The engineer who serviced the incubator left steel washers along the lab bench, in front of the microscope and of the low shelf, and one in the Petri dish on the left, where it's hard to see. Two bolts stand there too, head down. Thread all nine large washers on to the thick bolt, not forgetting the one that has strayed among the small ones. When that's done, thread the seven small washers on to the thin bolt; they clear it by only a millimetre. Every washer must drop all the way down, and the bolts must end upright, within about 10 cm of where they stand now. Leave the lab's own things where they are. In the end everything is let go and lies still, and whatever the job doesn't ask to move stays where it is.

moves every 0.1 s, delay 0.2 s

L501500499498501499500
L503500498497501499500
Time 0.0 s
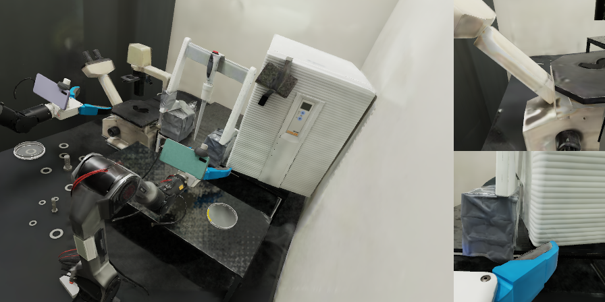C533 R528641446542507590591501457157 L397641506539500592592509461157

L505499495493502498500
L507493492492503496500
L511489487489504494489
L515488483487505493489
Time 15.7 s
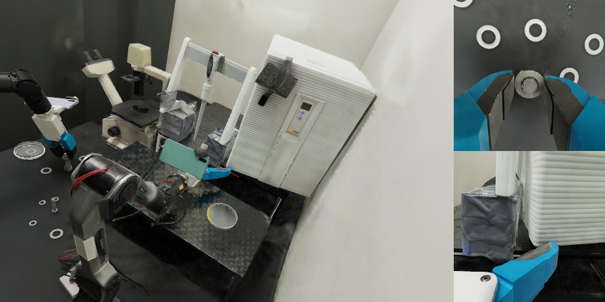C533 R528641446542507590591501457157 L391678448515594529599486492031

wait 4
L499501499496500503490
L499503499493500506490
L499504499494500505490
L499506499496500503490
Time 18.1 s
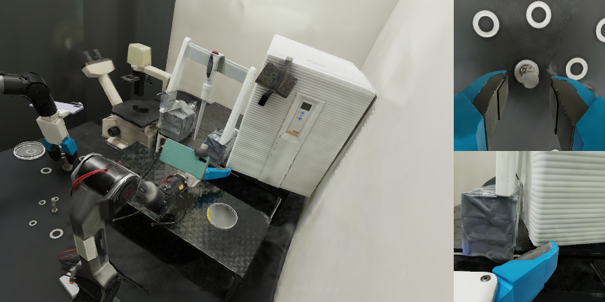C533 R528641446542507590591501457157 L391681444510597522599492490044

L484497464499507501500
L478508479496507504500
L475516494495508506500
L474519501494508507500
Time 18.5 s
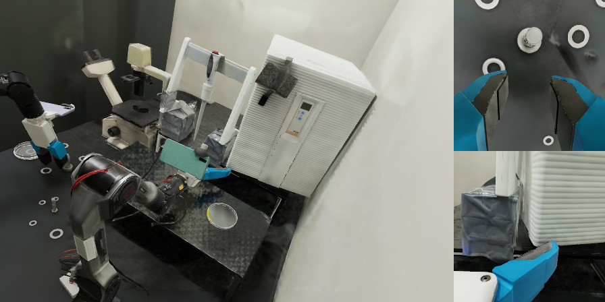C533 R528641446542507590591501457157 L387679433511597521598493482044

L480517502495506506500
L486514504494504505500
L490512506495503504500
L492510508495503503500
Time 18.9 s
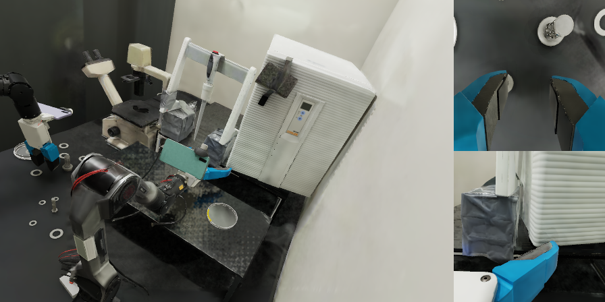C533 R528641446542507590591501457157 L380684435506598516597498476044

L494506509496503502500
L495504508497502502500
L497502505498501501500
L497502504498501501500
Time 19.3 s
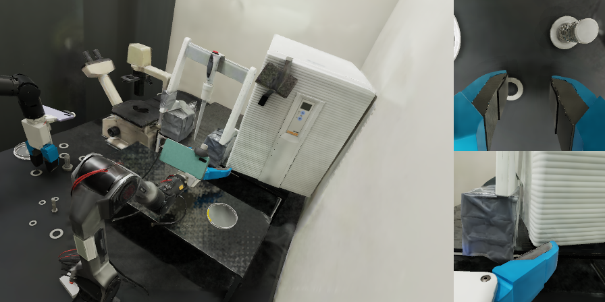C533 R528641446542507590591501457157 L377687438503599510596500473044

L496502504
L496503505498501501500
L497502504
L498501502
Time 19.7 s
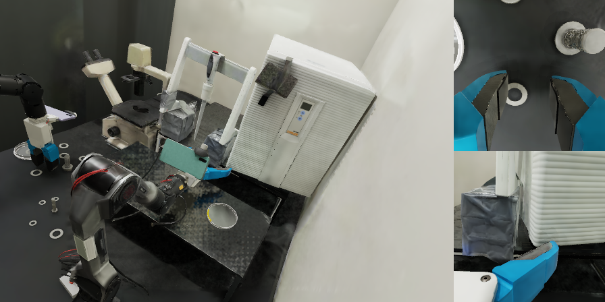C533 R528641446542507590591501457157 L377688439502600509596500472044

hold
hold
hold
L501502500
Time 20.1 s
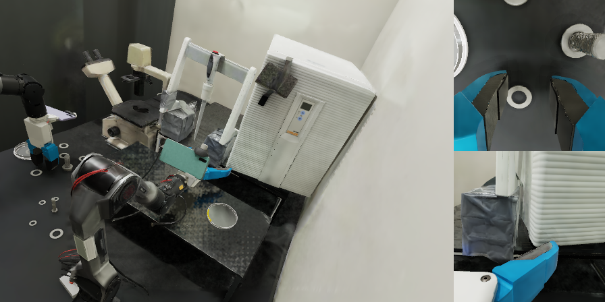C533 R528641446542507590591501457157 L376689440502600508596501472044

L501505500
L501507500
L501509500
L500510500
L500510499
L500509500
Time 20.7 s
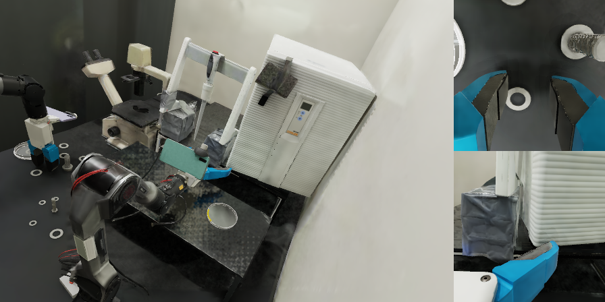C533 R528641446542507590591501457157 L376690440502600508596501471044

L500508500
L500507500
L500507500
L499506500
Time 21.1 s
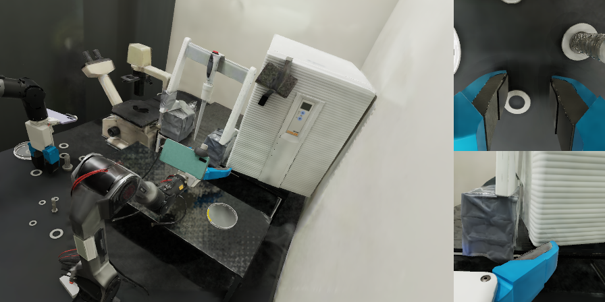C533 R528641446542507590591501457157 L376692440502600508596500471044

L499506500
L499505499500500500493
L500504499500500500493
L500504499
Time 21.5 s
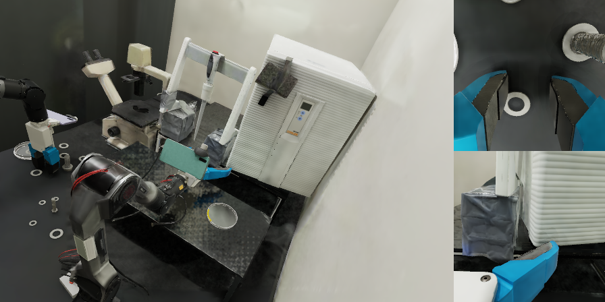C533 R528641446542507590591501457157 L376693440502600508596501471042

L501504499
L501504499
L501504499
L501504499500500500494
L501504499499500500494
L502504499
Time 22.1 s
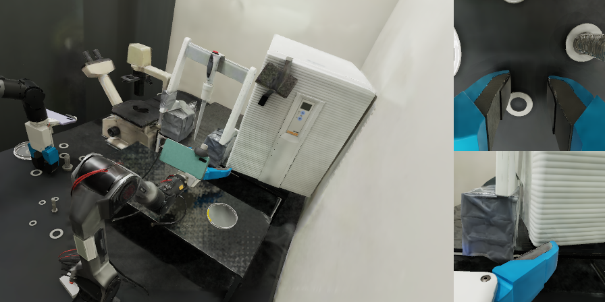C533 R528641446542507590591501457157 L375693440502600508596501471037

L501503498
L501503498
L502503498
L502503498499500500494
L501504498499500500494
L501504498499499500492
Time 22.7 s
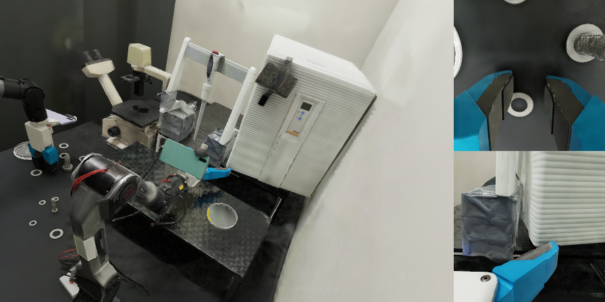C533 R528641446542507590591501457157 L375693440502600509596501471030

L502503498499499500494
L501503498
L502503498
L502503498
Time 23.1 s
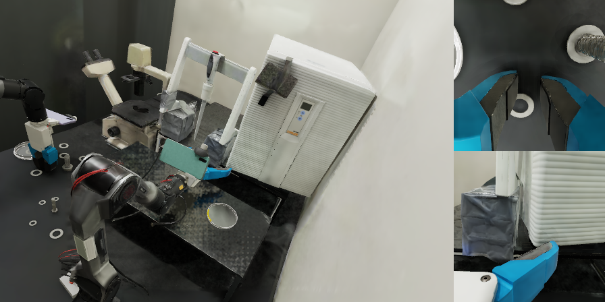C533 R528641446542507590591501457157 L375693441501600509596501471022

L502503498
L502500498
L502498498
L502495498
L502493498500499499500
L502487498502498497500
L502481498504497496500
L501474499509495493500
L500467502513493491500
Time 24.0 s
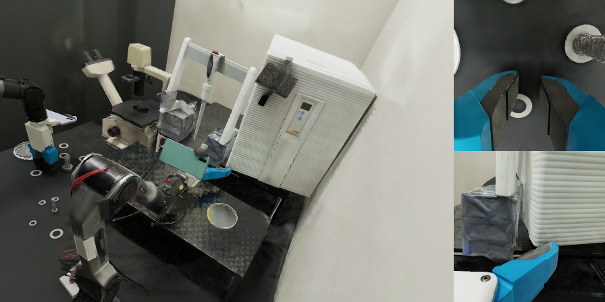C533 R528641446542507590591501457157 L376693439503600509596499473022

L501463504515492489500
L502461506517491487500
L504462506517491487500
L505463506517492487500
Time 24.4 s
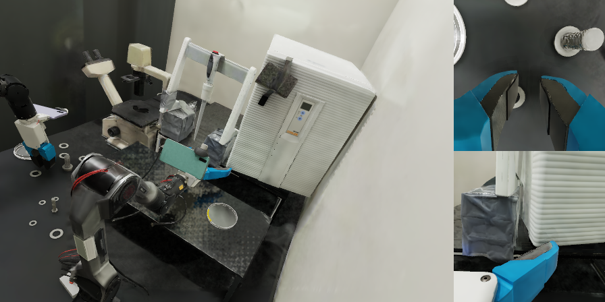C533 R528641446542507590591501457157 L377686438512597519598492480022

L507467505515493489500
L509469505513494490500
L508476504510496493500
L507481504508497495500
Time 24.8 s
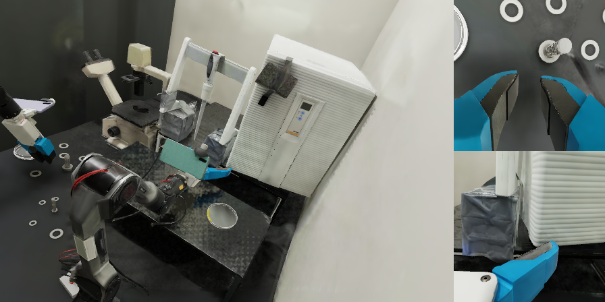C533 R528641446542507590591501457157 L381677437523591535597481487022

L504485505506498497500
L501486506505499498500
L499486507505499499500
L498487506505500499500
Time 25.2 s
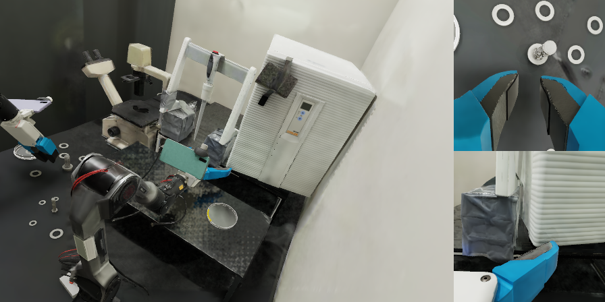C533 R528641446542507590591501457157 L383676437525589539597478489022

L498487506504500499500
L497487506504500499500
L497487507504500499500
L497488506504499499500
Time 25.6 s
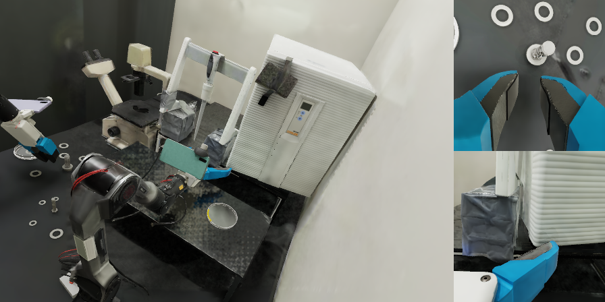C533 R528641446542507590591501457157 L383676437525588539597478489022

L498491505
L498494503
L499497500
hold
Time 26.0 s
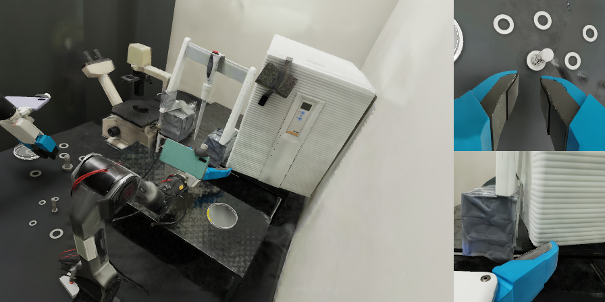C533 R528641446542507590591501457157 L383673439526587543597477488022

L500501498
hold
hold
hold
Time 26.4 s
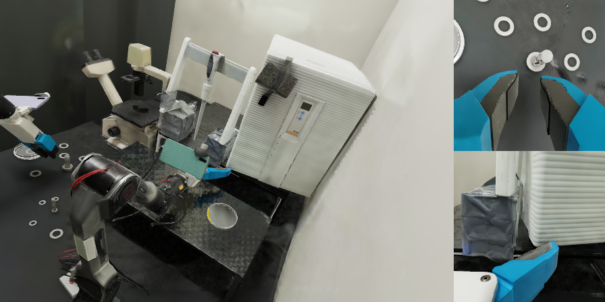C533 R528641446542507590591501457157 L383673439526587543597477488022

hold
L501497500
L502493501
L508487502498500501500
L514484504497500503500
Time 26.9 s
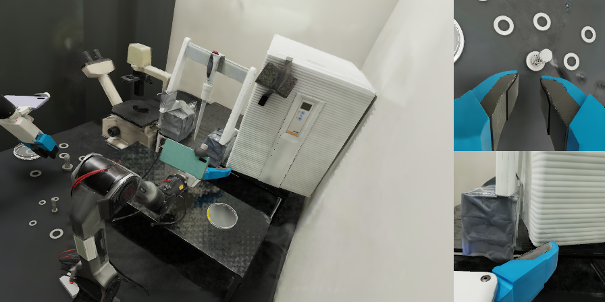C533 R528641446542507590591501457157 L383672438526587543597477489022

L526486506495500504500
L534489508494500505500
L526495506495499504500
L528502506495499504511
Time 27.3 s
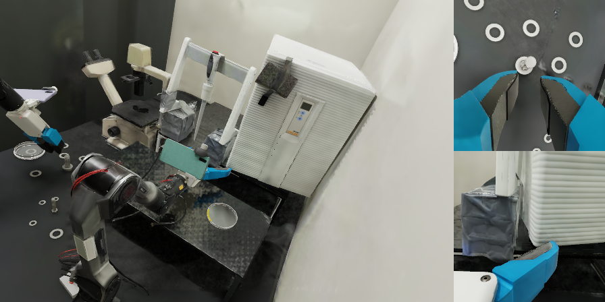C533 R528641446542507590591501457157 L389666440524588541597478489022

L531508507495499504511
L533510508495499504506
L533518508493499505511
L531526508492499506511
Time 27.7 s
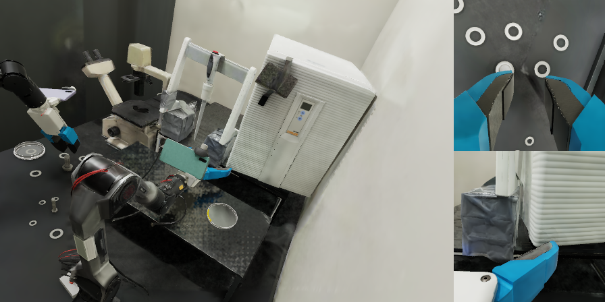C533 R528641446542507590591501457157 L401665443521591536598481491032

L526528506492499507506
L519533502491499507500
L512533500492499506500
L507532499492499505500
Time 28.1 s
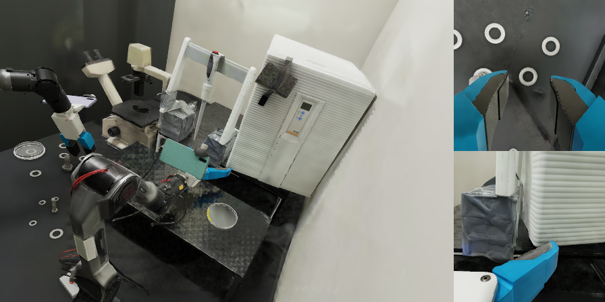C533 R528641446542507590591501457157 L410672447514594530599488493043

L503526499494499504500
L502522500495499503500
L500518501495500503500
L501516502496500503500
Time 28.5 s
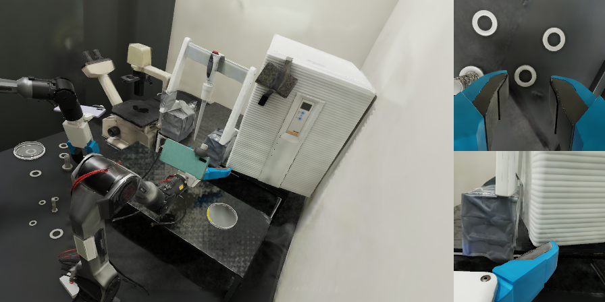C533 R528641446542507590591501457157 L411680446509597524600492494043

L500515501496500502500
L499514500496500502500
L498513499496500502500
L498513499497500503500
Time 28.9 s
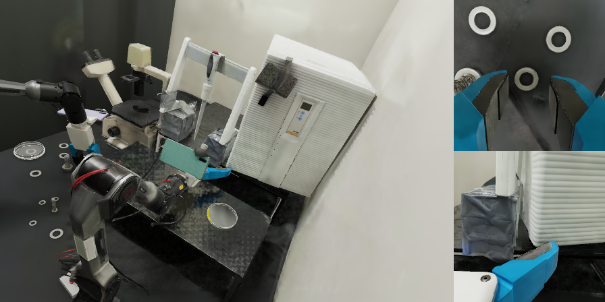C533 R528641446542507590591501457157 L411684447506598521600495495043

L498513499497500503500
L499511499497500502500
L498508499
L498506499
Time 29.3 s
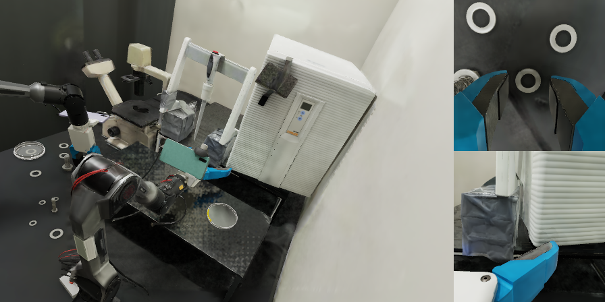C533 R528641446542507590591501457157 L411687447504598519600497495043

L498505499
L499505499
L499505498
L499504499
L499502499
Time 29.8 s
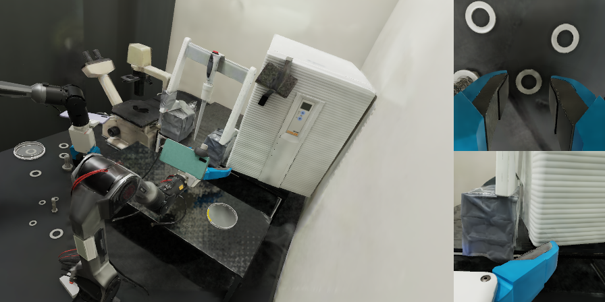C533 R528641446542507590591501457157 L411688447504598518600497495043

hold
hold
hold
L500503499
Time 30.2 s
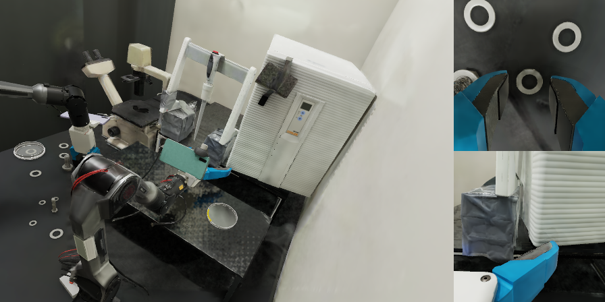C533 R528641446542507590591501457157 L411688447504598517600497495043

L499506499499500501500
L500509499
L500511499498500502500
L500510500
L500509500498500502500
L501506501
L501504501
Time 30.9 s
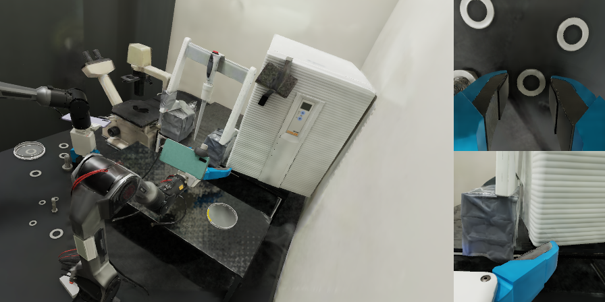C533 R528641446542507590591501457157 L410692446501599515600500495043

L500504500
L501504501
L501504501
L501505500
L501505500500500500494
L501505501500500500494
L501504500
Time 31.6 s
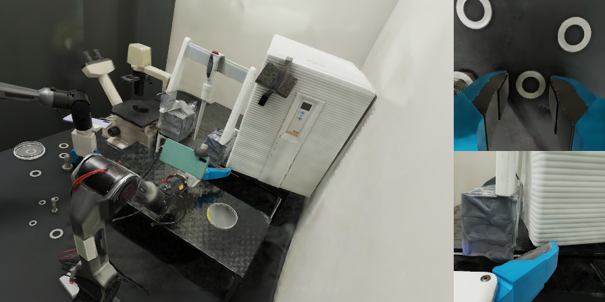C533 R528641446542507590591501457157 L411693447500599514600500495042

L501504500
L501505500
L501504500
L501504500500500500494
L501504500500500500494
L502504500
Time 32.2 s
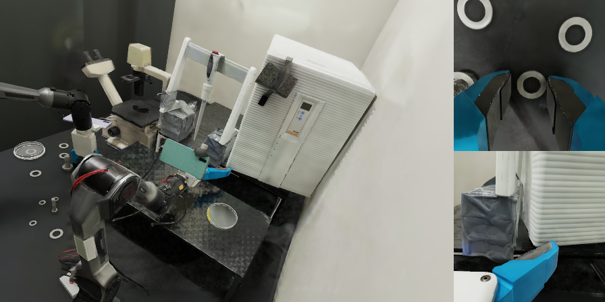C533 R528641446542507590591501457157 L410693447500599514600501495035

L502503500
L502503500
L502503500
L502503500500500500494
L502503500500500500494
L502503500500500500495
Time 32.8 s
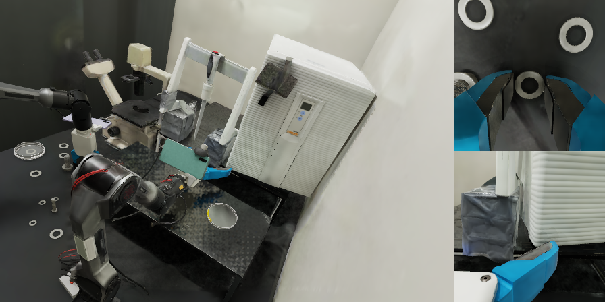C533 R528641446542507590591501457157 L410693447500599514600501495032

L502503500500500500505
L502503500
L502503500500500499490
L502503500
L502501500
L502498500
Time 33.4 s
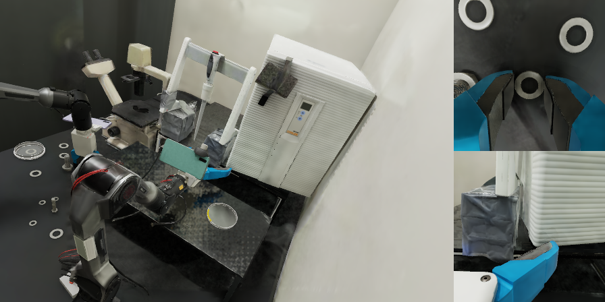C533 R528641446542507590591501457157 L410693447500599515600501495031

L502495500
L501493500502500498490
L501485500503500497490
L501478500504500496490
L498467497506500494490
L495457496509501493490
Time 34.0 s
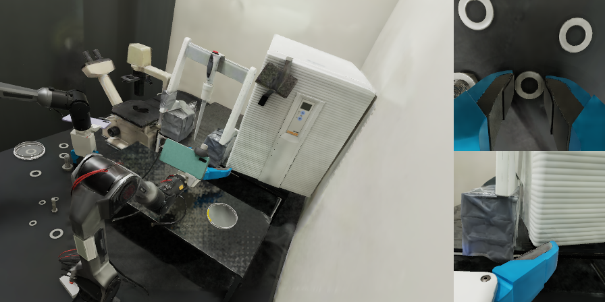C533 R528641446542507590591501457157 L410692447501599515600500495031

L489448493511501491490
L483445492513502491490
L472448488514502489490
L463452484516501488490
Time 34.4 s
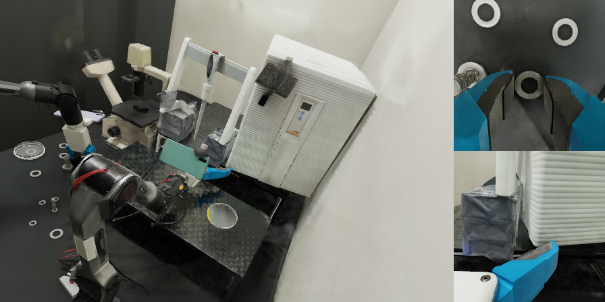C533 R528641446542507590591501457157 L408681444510597524599491494031

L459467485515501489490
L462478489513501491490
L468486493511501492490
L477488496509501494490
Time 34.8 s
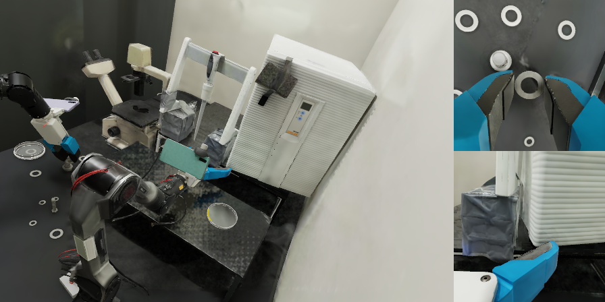C533 R528641446542507590591501457157 L396672438521591537598481490031

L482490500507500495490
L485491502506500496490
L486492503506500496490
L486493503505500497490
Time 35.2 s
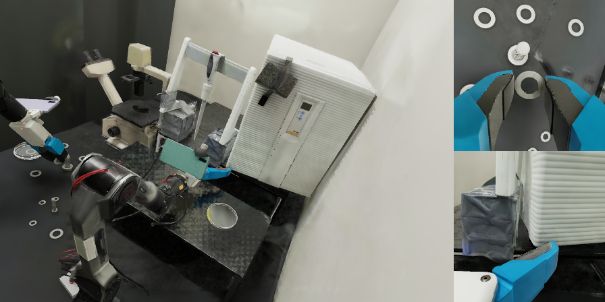C533 R528641446542507590591501457157 L391673435525588541597478488031

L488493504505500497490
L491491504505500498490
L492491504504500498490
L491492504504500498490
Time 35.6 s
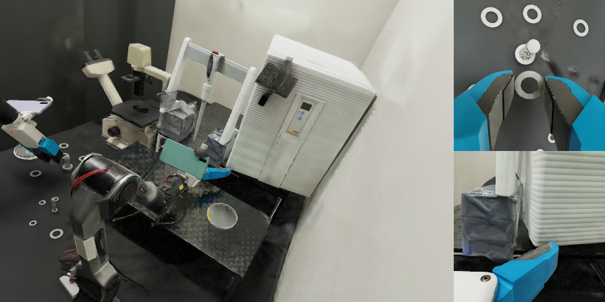C533 R528641446542507590591501457157 L387674435527586543596476488031

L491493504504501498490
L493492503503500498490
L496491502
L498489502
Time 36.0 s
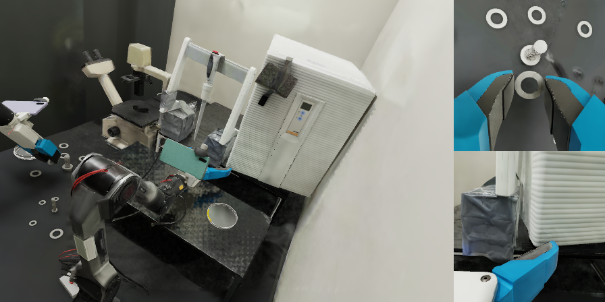C533 R528641446542507590591501457157 L385675436527585545596476488031

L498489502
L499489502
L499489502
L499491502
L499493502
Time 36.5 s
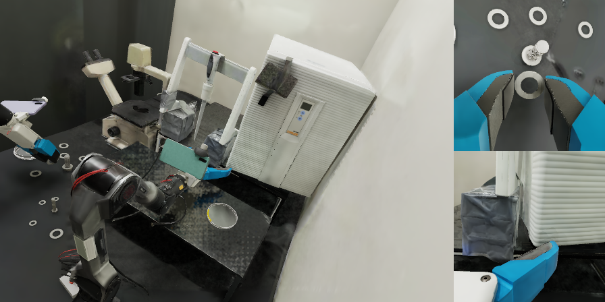C533 R528641446542507590591501457157 L385675436528585545596475488031

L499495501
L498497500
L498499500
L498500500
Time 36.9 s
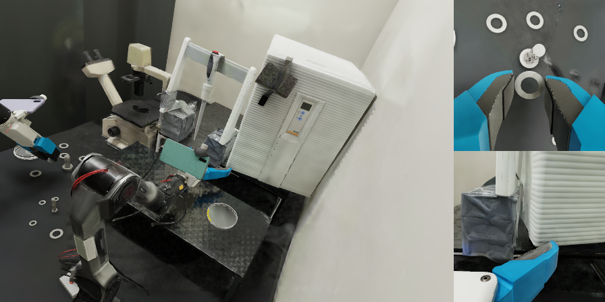C533 R528641446542507590591501457157 L385673436529584546596474487031

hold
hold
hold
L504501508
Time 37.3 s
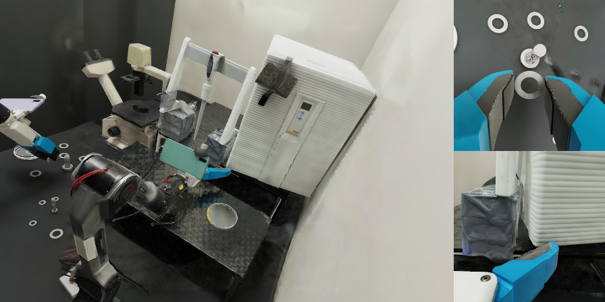C533 R528641446542507590591501457157 L384673436529584546596474487031

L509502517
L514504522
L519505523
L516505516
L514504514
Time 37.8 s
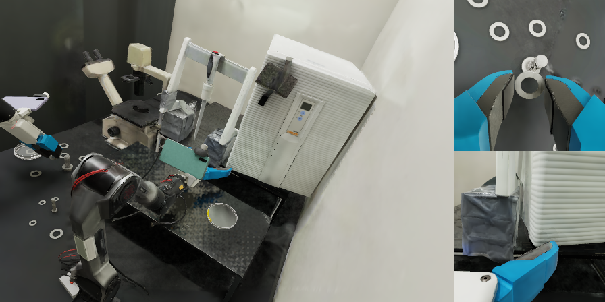C533 R528641446542507590591501457157 L386674441527584546596475488031

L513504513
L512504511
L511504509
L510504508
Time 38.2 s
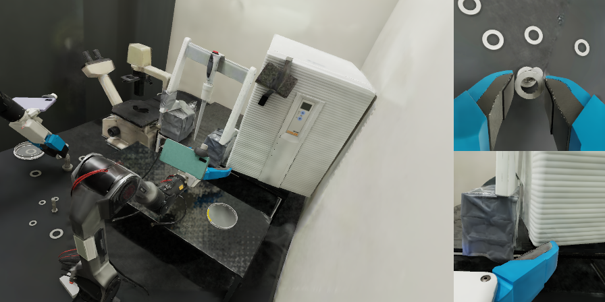C533 R528641446542507590591501457157 L388675445528584546596475488031

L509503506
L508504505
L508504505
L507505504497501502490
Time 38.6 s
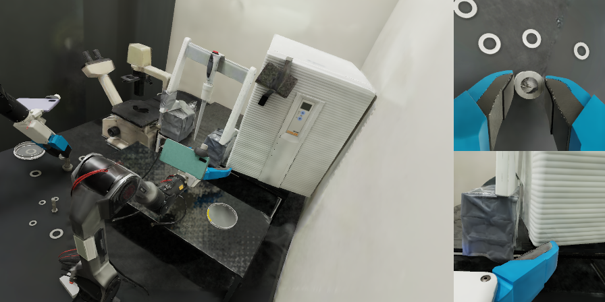C533 R528641446542507590591501457157 L389676447528584546596475488031

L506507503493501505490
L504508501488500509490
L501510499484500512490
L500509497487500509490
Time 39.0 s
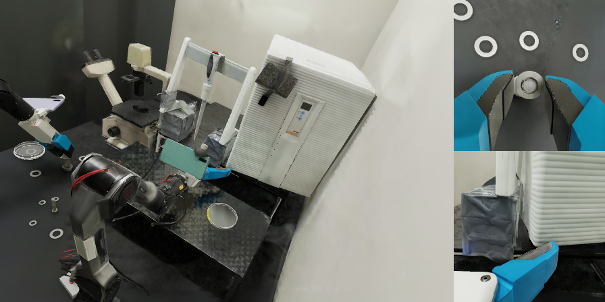C533 R528641446542507590591501457157 L391676448525587542597478488031

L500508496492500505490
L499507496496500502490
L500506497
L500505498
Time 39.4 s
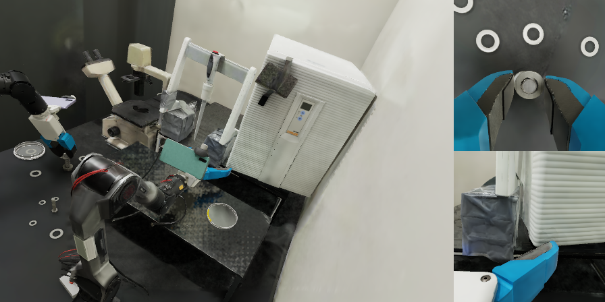C533 R528641446542507590591501457157 L391677448518593533598484490031

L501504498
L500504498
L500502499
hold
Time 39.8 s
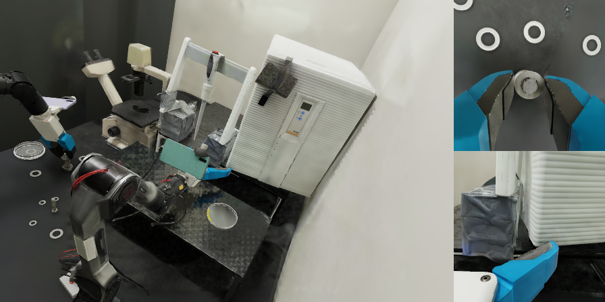C533 R528641446542507590591501457157 L391678448518593532598485490031

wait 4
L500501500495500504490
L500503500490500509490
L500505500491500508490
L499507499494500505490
